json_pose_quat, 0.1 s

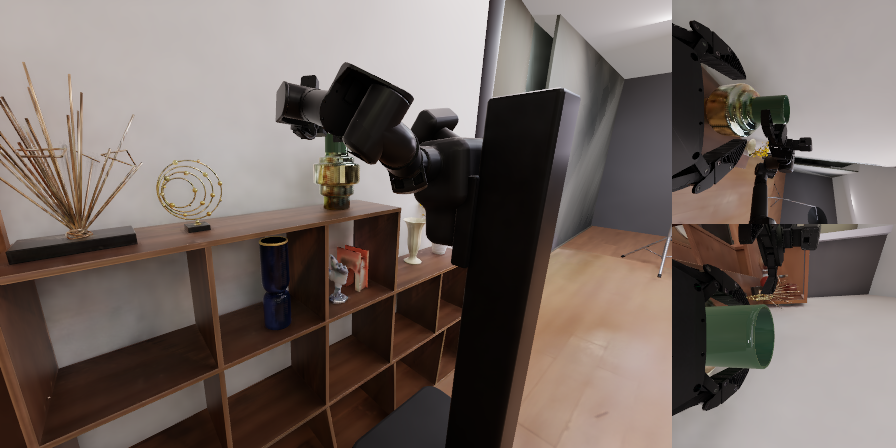R 447 150 676, 47 88 -3, 88 -47 0, 96. L 343 247 679, 58 -79 -18, -80 -59 0, 105. Camera -498 862 614, 76 -60 -24, -62 -79 0
{"right": {"position": [0.447, 0.150, 0.676], "rotation": [0.360, -0.616, -0.368, -0.597], "gripper": 0.096}, "left": {"position": [0.343, 0.247, 0.679], "rotation": [0.287, 0.685, -0.348, 0.572], "gripper": 0.105}}

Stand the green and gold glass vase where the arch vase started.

{"right": {"position": [0.446, 0.151, 0.684], "rotation": [0.360, -0.615, -0.368, -0.597], "gripper": 0.055}}
